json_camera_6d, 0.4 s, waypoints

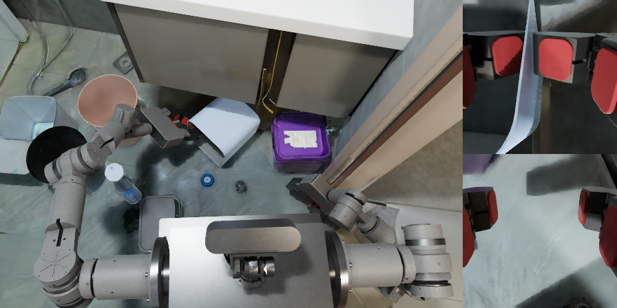R 292 173 1501, -16 11 98, 70 71 4, 106. L -168 -143 1620, 48 -16 86, -63 -75 21, 1. Camera 1570, 0 -34 -94
{"right": {"position": [0.292, 0.173, 1.501], "rotation": [0.692, -0.695, 0.194, 0.703, 0.710, 0.036], "gripper": 0.106}, "left": {"position": [-0.168, -0.143, 1.620], "rotation": [-0.609, 0.644, 0.462, -0.630, -0.747, 0.211], "gripper": 0.001}}

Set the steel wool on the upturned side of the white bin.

{"right": {"position": [0.279, 0.163, 1.478], "rotation": [0.597, -0.768, 0.233, 0.794, 0.608, -0.030], "gripper": 0.106}, "left": {"position": [-0.148, -0.118, 1.626], "rotation": [-0.595, 0.667, 0.449, -0.631, -0.733, 0.255], "gripper": 0.000}}
